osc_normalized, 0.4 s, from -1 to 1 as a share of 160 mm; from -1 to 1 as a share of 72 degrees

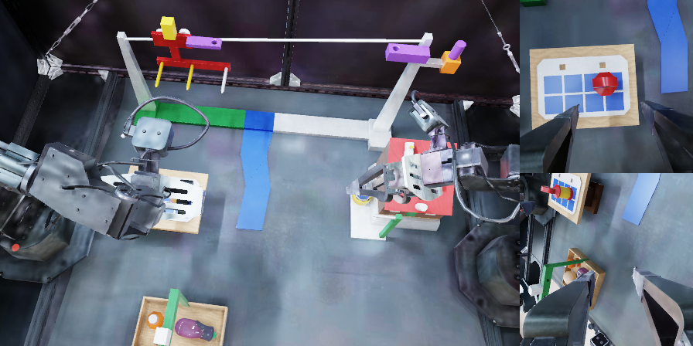R 53 -121 241, 9 76 -64, 28 -64 -71, 32. L 39 192 198, 54 1 -84, -2 -100 -2, 53. Camera -230 25 838, 44 2 -90, 9 -100 2

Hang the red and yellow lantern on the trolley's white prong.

[0.000, 0.000, 0.000, 0.000, 0.000, 0.000, 0.00, 0.067, 0.012, -0.120, 0.001, -0.004, -0.001, -0.39]
